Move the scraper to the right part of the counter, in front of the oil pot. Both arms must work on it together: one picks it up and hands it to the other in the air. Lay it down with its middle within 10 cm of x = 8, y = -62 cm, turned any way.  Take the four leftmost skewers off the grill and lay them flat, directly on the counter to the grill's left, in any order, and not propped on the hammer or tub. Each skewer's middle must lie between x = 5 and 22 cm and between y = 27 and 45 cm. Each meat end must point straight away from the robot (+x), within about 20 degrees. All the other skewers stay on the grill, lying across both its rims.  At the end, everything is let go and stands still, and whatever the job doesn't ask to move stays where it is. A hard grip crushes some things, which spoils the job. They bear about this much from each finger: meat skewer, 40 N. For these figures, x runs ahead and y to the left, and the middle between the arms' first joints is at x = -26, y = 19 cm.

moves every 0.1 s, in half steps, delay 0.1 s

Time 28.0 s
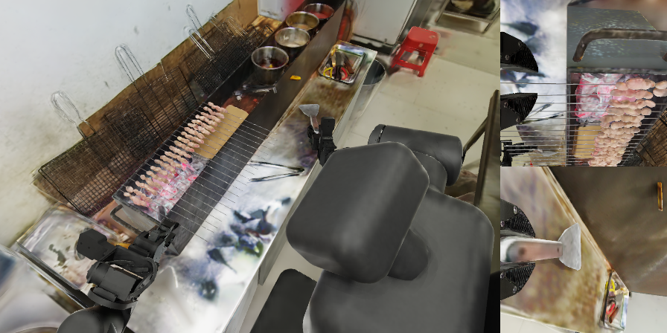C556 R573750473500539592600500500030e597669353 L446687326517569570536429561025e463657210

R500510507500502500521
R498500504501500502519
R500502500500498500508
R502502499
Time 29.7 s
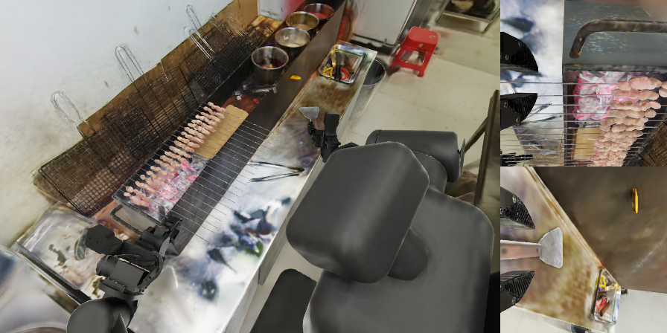C556 R573733464501539592600500499050e613663348 L447693332517569570536429561025e464659215

R503466466e532486468 L502512511500500500475
R504490488 L502504503500500500475
L499500498500500500483
hold
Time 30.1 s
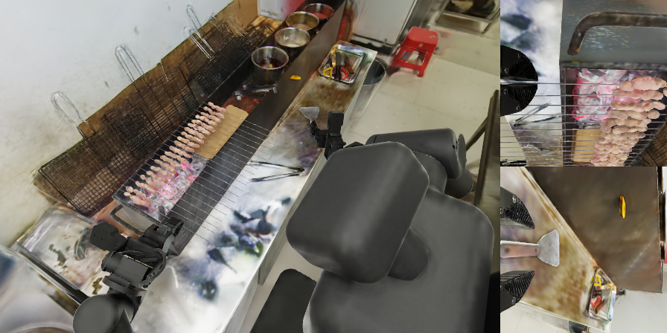C556 R573728460500539592600500500050e619660344 L448694333517569570536429561003e464659216

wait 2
L493466486
L485430474
L481444484
L491478497
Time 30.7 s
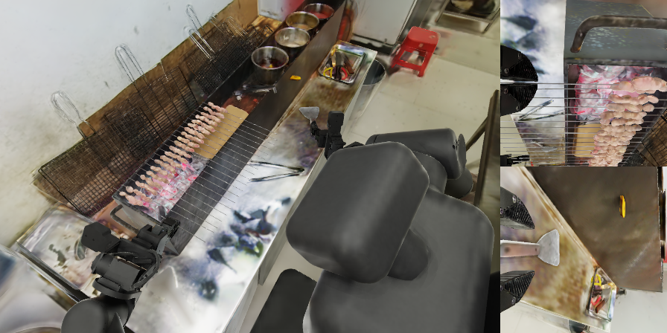C556 R574728460500539592600500500050e619660344 L446685330517569570536429561003e463657214

hold
hold
L490504461491500504498
L477506421481500511498
L464516391475498517498
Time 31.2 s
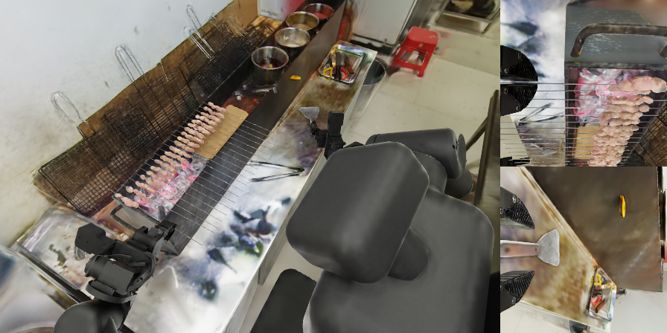C556 R574728460500539592600500500050e619660344 L443686322515574565538435566003e462655209

L465522383471500518498
L476548385468500517498
L486566395471500518498
L503592410473502517498
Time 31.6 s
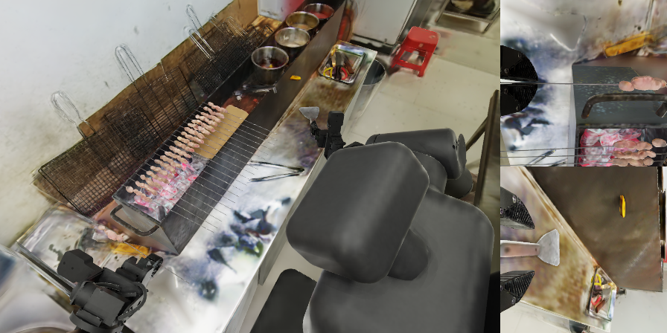C556 R574728460500539592600500500050e619660344 L438695300504587548545455577003e462650198

L511604422473500517498
L522612434475500513498
L525616434475500510498
L525616434474500511498
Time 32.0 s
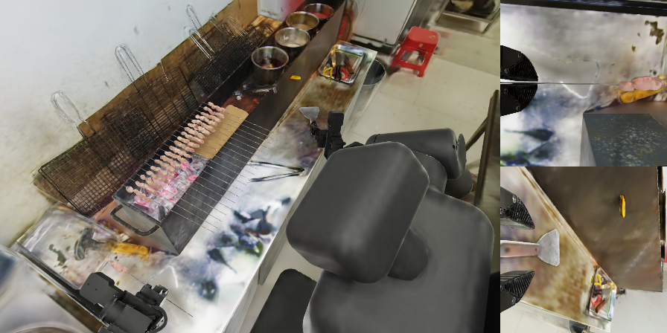C556 R574728460500539592600500500050e619660344 L439714287494594533549473583003e468651192

L526614436475502513498
L528612442476502511498
L525610441478500510498
L520598459485500506498
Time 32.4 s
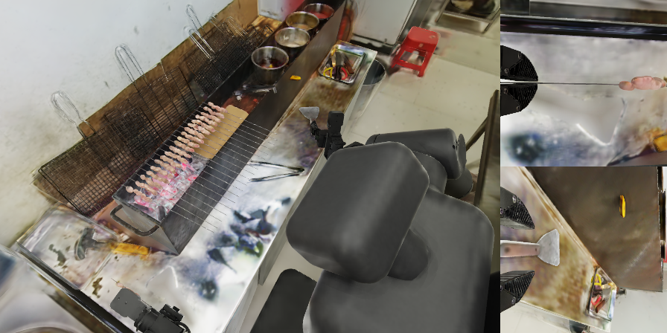C556 R574728460500539592600500500050e619660344 L442736274484597517551494586003e474655190

L516586474491500501498
L508564490
L505550494
L503528498498500501523
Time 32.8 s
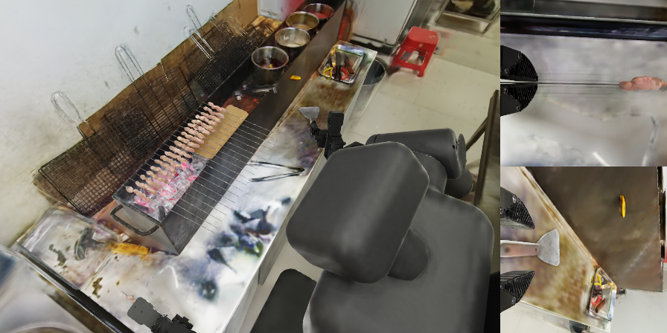C556 R574728460500539592600500500050e619660344 L444751270482598511551499586003e477659191

L503512498498500501523
L503504501500500500519
L503502501499500498507
hold
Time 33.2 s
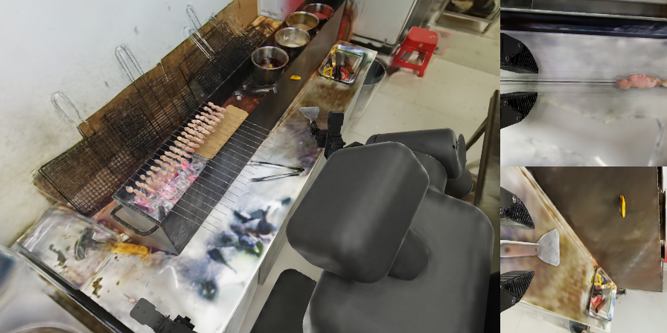C556 R574728460500539592600500500050e619660344 L444754269482598511551500586024e478660192

hold
hold
hold
L499466503
L501428504502500499500
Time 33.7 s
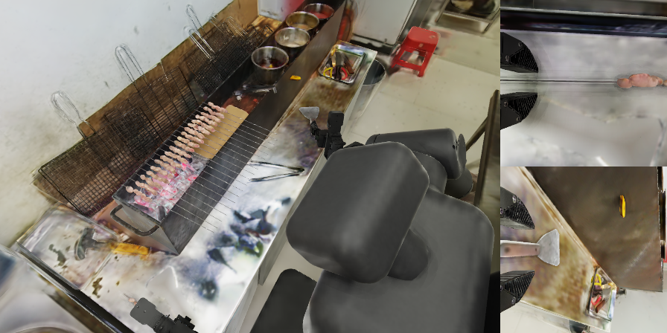C556 R574728460500539592600500500050e619660344 L445753269483598510551500586024e478660192

L495392525514498495500
L497376541520498491500
L497374556526498489500
L497374566531498486500
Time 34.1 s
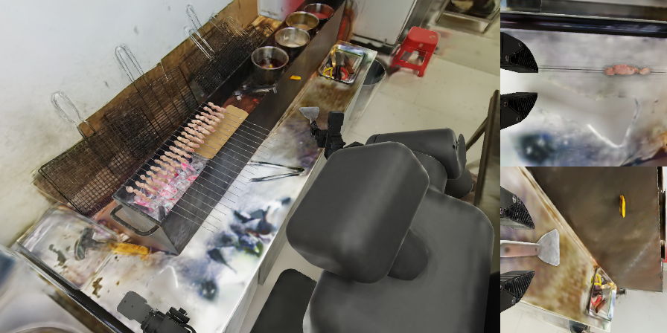C556 R574728460500539592600500500050e619660344 L446732275489597520550488586024e475655188

L498376567531498486500
L495376569533498487500
L497382577531498486500
L498386582533498484500
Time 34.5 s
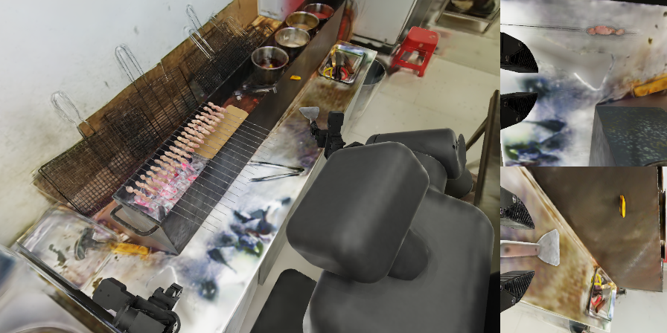C556 R574728460500539592600500500050e619660344 L447705291501590543545461580024e470652190

L502402601533498484500
L502420613531498486500
L510446627530498484500
L509466632527498483500
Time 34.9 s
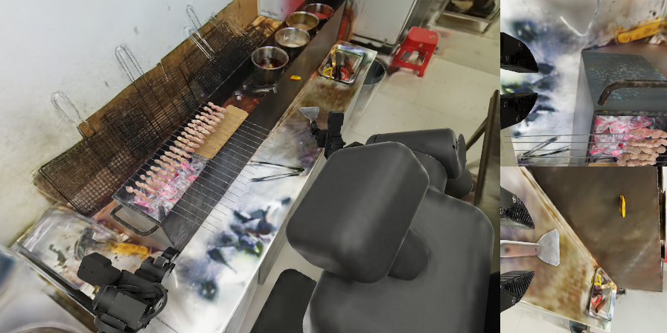C556 R574728460500539592600500500050e619660344 L448690310509579561539441571024e467655198

L510486612521498488500
L508494589514500493500
L505500545507500495500
L500500514
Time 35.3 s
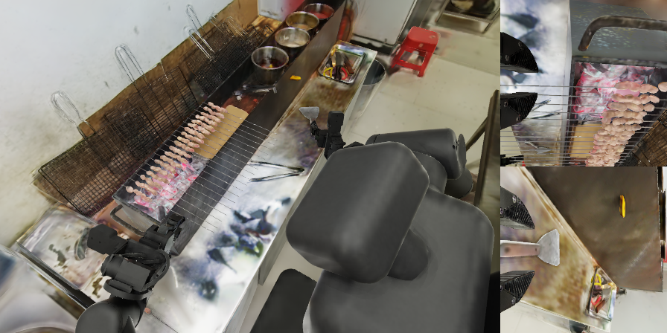C556 R574728460500539592600500500050e619660344 L450687331514569571534430563024e467660212

hold
hold
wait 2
L500516517
L502534535
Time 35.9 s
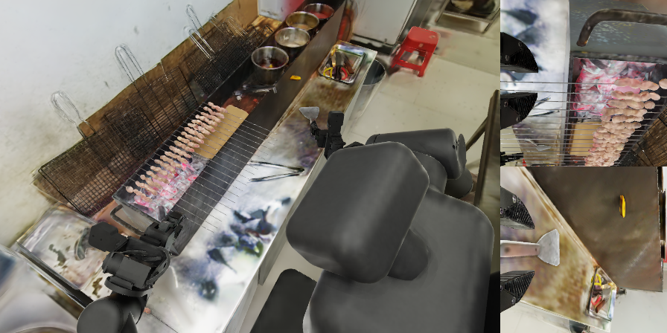C556 R574728460500539592600500500050e619660344 L449688333514569571533429562024e467661215

L512538538
L510530529
L506516515500502500475
L503504505500502500475
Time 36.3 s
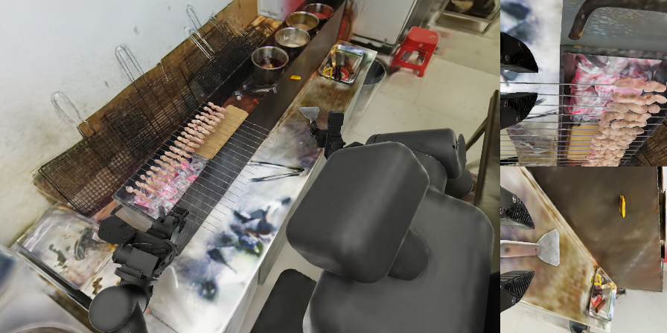C556 R574728460500539592600500500050e619660344 L450694338514569571533429562020e467662219

L501500502500500500484
hold
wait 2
L494466487
L487430475
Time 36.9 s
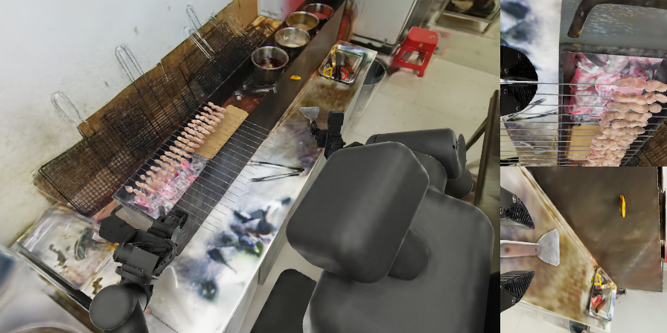C556 R574728460500539592600500500050e619660344 L451693338515569570533429563003e467662219

L481442484
L489478495
hold
hold
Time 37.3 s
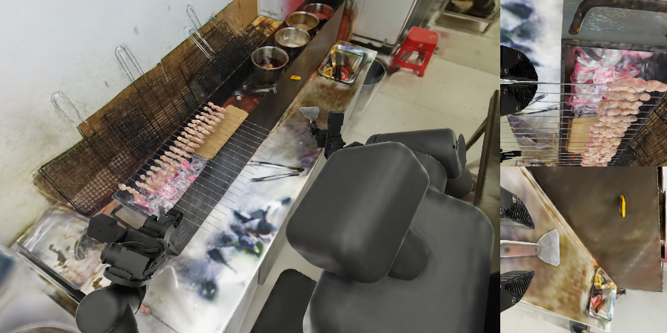C556 R574728460500539592600500500050e619660344 L449685336514569571534429562003e465660217

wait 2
L484502460491500504498
L470504421482502510498
L458508393479500515498
L458510383475502517498
L470536382471502518498
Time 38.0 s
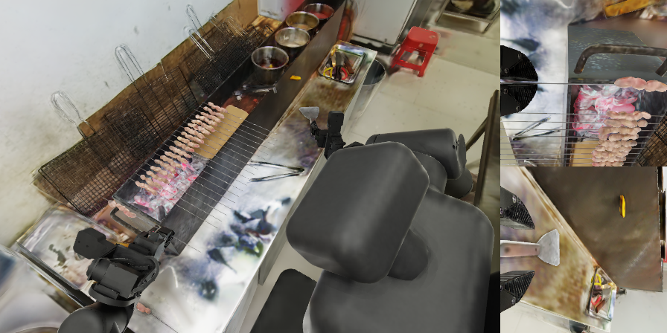C556 R574728460500539592600500500050e619660344 L443687319510578561539440570003e463656208

L480558390470500516498
L502588408471502515498
L513604423471502515498e520496462
L527614437472502512498e522506472
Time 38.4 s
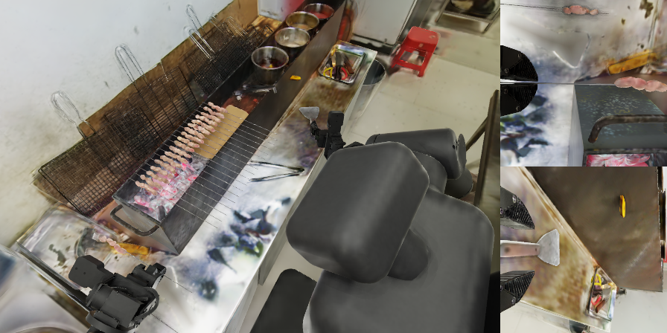C556 R574728460500539592600500500050e619660344 L439700298499590544545462580003e465652197

L528618442473502514498
L533620446475504513498
L536618446474502511498
L534618447475502510498
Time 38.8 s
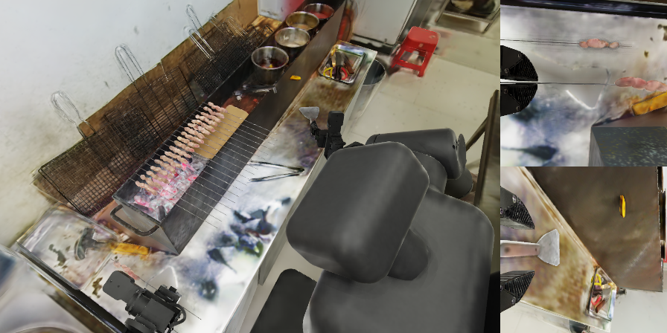C556 R574728460500539592600500500050e619660344 L444727285487596523550486586003e471655194

L532618448475502510498
L524602464483500507498
L521586481489500502498
L509564489
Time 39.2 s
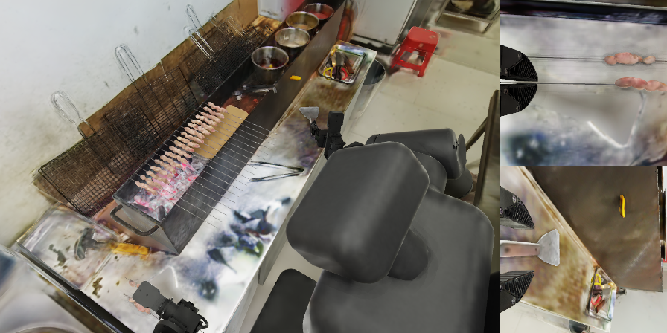C556 R574728460500539592600500500050e619660344 L448747278481598511551500586003e476660195

L507552495
L502528499500500500523
L502512499500500500523
L500504500500500500519
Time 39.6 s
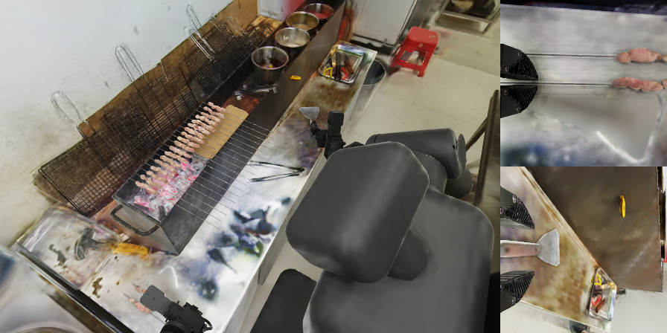C556 R574728460500539592600500500050e619660344 L448754277482598511551500586012e477662197

L502504499499500498507
hold
hold
hold
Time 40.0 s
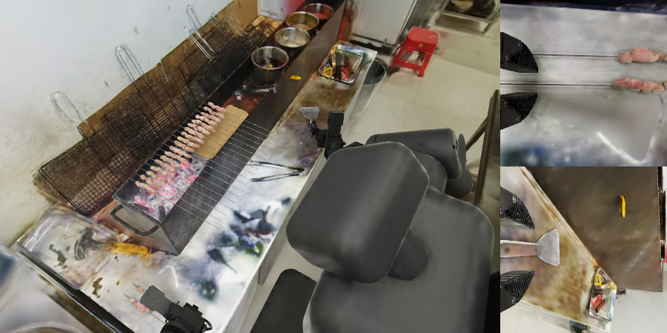C556 R574728460500539592600500500050e619660344 L448754277482598510551500586024e477661196

hold
L499464503
L501428504502500499500
L493392525514500495500
L493376539520500491500
L490370553526500489500
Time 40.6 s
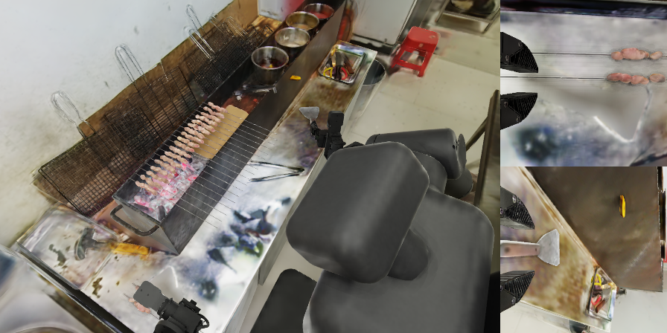C556 R574728460500539592600500500050e619660344 L450739280487598515551494586024e475659194

L492374562531500486500
L492376562531500486500
L490376563531498486500
L493380571533500484500
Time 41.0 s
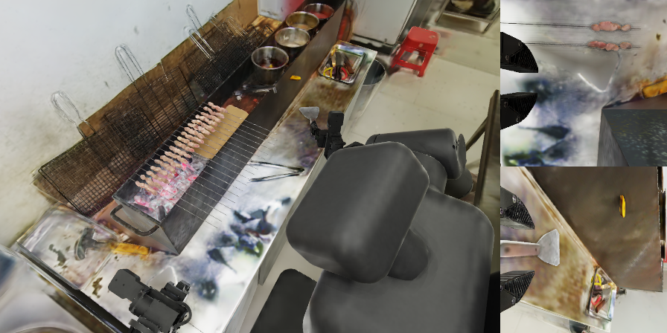C556 R574728460500539592600500500050e619660344 L450711293500593538548467581024e469654193

L493386578533500484500
L497404597532498483500
L500420612532498483500
L505446623530500484500
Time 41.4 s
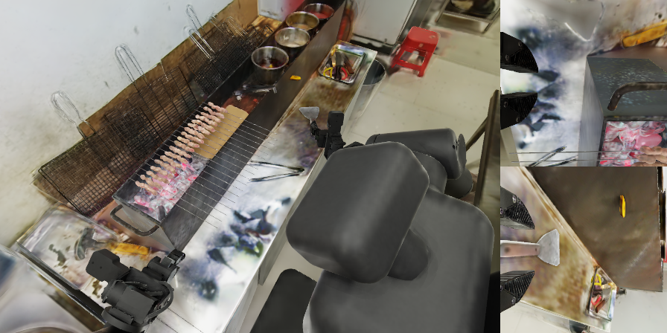C556 R574728460500539592600500500050e619660344 L451691312511581558542443571024e465654201

L507466629527500486500
L507488609519500489500
L507496588513500491500
L501502543507500495500
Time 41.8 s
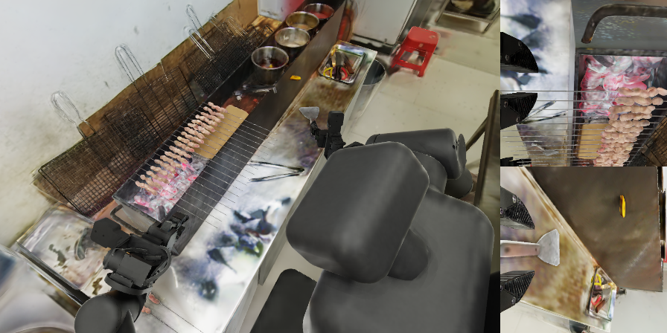C556 R574728460500539592600500500050e619660344 L452687333517571569537431562024e464659214

L500500514
L497502499
hold
hold
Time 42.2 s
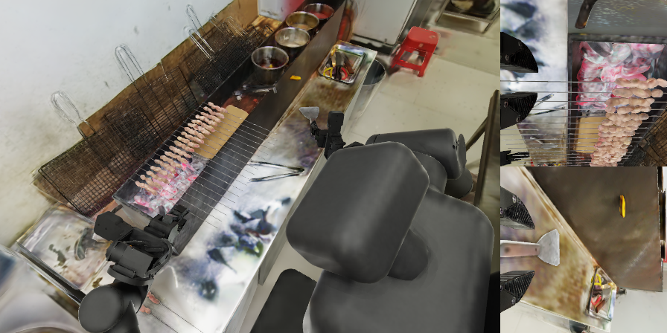C556 R574728460500539592600500500050e619660344 L452687336518569570536429560024e464660219

L501518516
L504536534
L511538534
L509530528
L504516517499500498475
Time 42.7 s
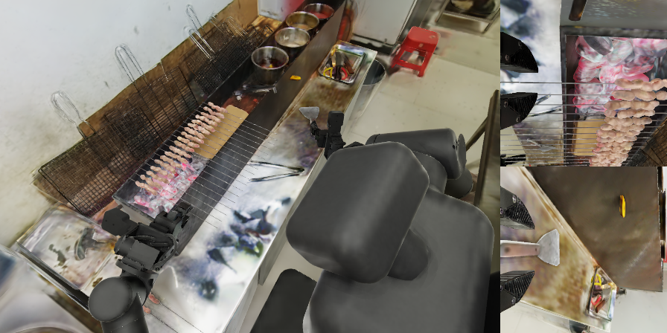C556 R574728460500539592600500500050e619660344 L453694342517569570536429560024e465661222

L505506507499500498475
L500500500500498500483
hold
hold
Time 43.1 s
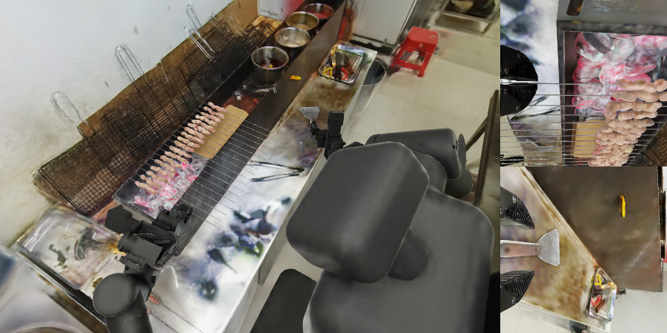C556 R574728460500539592600500500050e619660344 L454694343517569570536429561003e466661223

hold
L491464487
L485430474
L483442485
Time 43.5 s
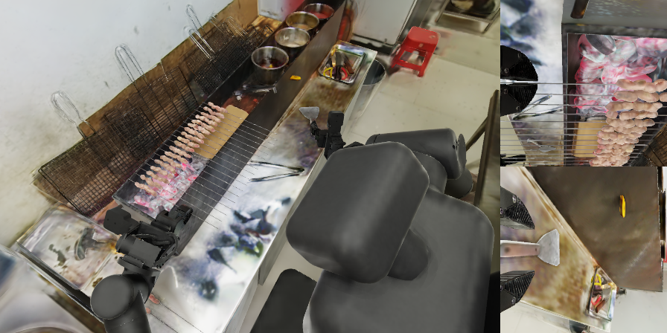C556 R574728460500539592600500500050e619660344 L453690341518570570535429561003e465661222

L492478498
hold
hold
L487502460493502505497
L471504420484502509497
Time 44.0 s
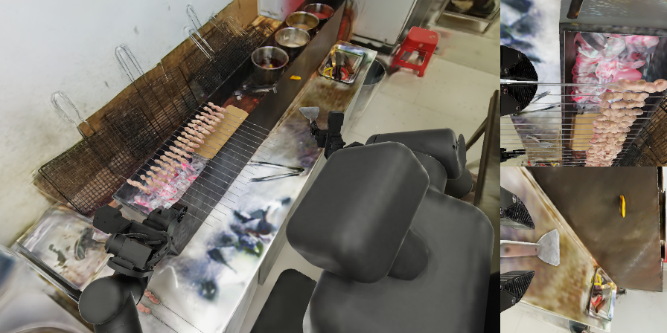C556 R574728460500539592600500500050e619660344 L451686337517570569537430562003e463658218

L453506389480498514497
L453506382479500515497
L461528376474500515497
L470544382471500518497
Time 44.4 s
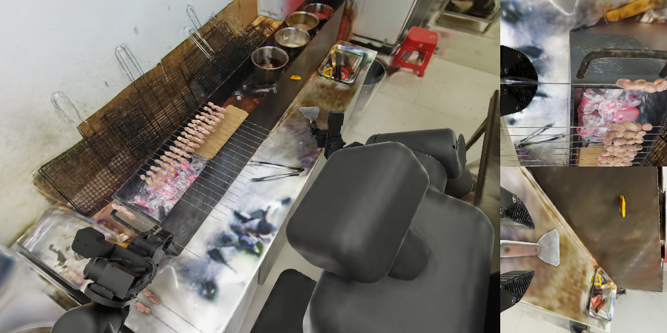C556 R574728460500539592600500500050e619660344 L442688314509582557543446572003e461653206

L496580403471500518497
L513602423471500518497
L537620441470502513497
L540622453472502512497
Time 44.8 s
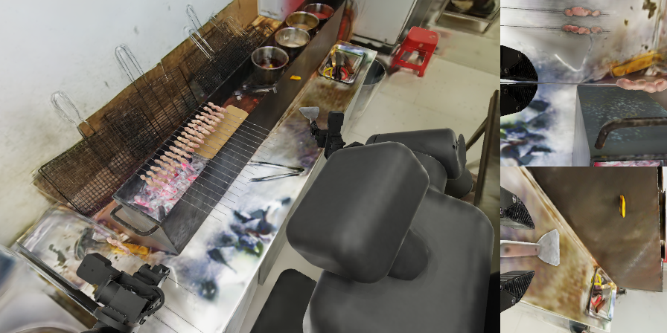C556 R574728460500539592600500500050e619660344 L441707297497593538548469582003e465653198

L546624461475500513497
L548624460473500514497e532528500
L548624460474502511497e531528506
L543622460475502513498
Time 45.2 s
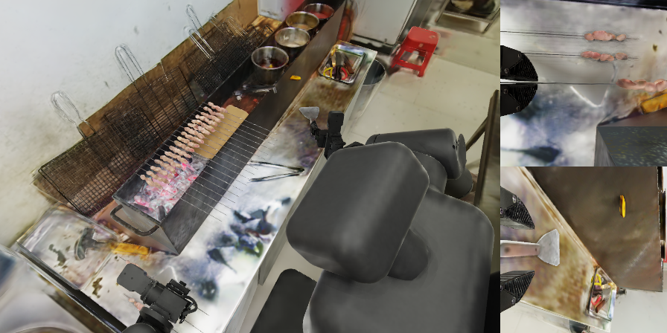C556 R574728460500539592600500500050e619660344 L447729290487597522550487586003e471658198

L534608472483500507498
L529592482489500502498
L510568490494500502498
L509554496
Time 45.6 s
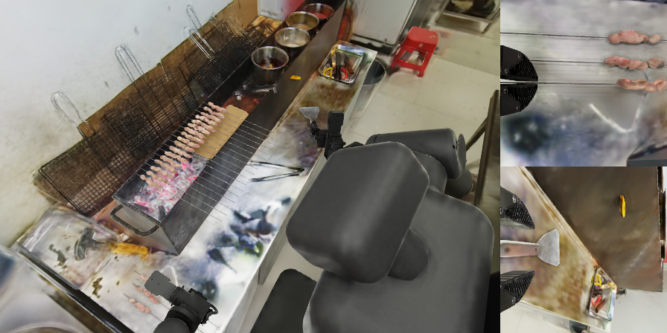C556 R574728460500539592600500500050e619660344 L453750285482598511551500586003e476663201

L503530498499500498523
L501512497499500498523
L500502500500500500519
L501500502500500500507
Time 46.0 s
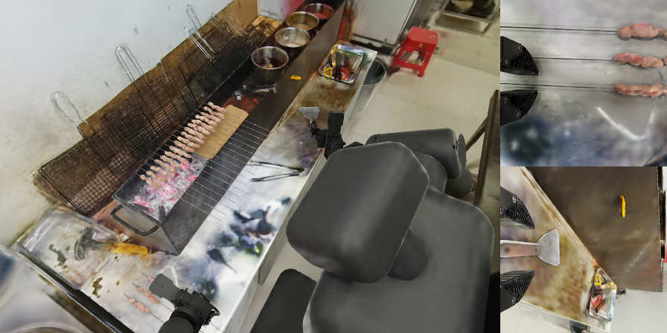C556 R574728460500539592600500500050e619660344 L453754284482598510551500586023e477664202

hold
hold
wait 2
L501464502
L501428504502500499500
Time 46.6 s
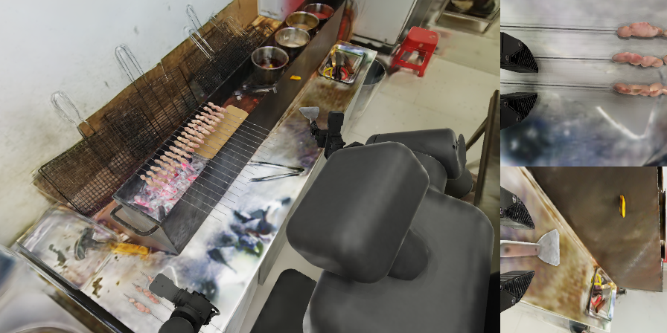C556 R574728460500539592600500500050e619660344 L454752284483598510551500586024e476663201

L492390520514500495500
L487372531522500490500
L480364541528500488500
L477364548533500484500
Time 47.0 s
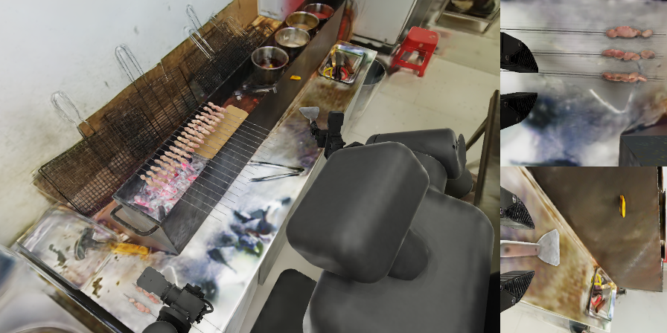C556 R574728460500539592600500500050e619660344 L454732289490597520550488585024e473659197

L479366551535498483500
L476368550534498486500
L484376565535500483500
L487382577535500483500
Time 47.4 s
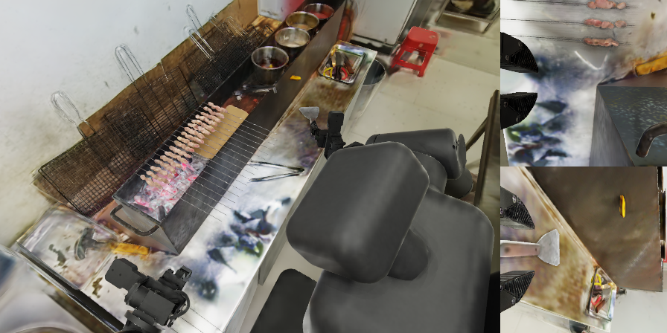C556 R574728460500539592600500500050e619660344 L452706300503590543547461579024e468654195

L494408601533498484500
L500428616530498484500
L511458629526500485500
L513480635523500487500
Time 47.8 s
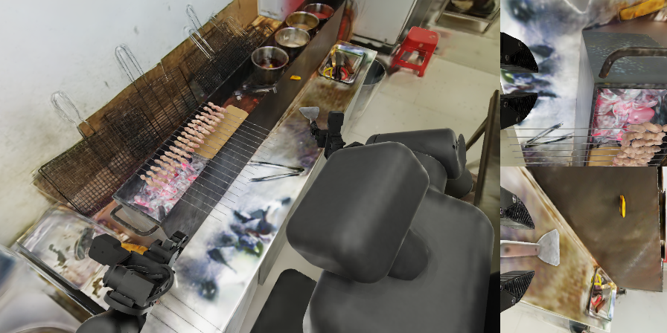C556 R574728460500539592600500500050e619660344 L452687324514576564539437567024e464656207

L516496611516500491500
L512500584510500493500
L504500544505500497500
L499500516
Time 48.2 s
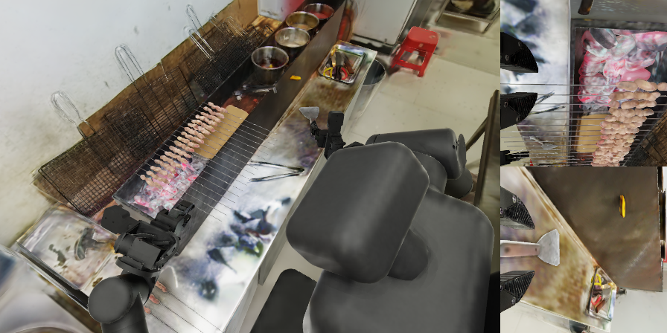C556 R574728460500539592600500500050e619660344 L456687342518569570536429561024e464660220

L494502499
hold
hold
L500518514
L503536532500502500500
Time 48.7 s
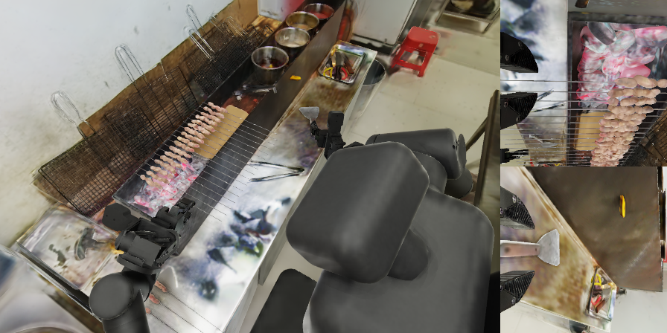C556 R574728460500539592600500500050e619660344 L455688342517569570536429561024e464660223

L511538536
L508530529
L506516515500500500475
L501506504500500500475
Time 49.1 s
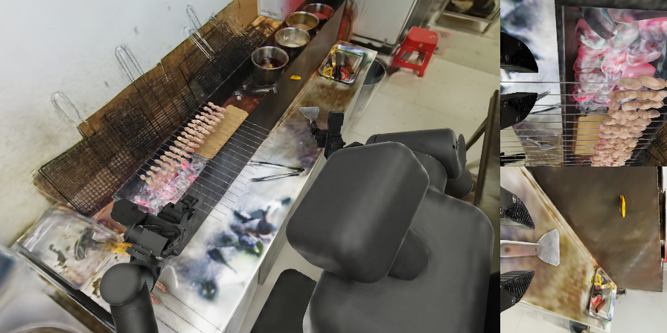C556 R574728460500539592600500500050e619660344 L456694348518569570537429560020e465661227

L498500501500500500483
hold
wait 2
L494466487
L486430473
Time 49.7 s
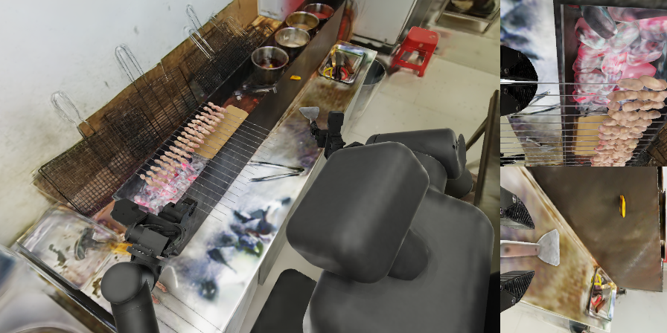C556 R574728460500539592600500500050e619660344 L457694348519569570537429561003e465661227

L481442484
L489478498
hold
hold
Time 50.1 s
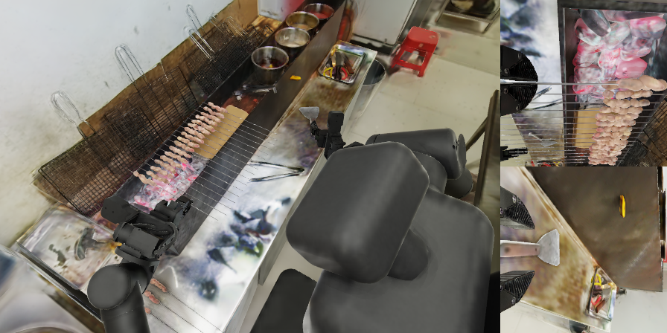C556 R574728460500539592600500500050e619660344 L454685345518569570537429560003e462658223

L483502458493500505498
L466504416486500507498
L449506387481498511498
L447504378482498513498
L451516373479498515498
